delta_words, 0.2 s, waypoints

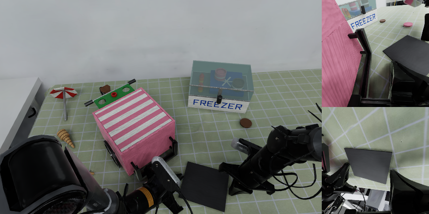R 171 592 205, -36 93 -8, 89 32 -32, 0. L 25 596 242, 65 52 56, 58 15 -80, 0. Camera 606, -3 75 66, 100 5 0

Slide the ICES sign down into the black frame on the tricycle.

R left 9 down 2 away 1 ccw 1 L right 7 down 4 near 2 tipnear 1 tipleft 1
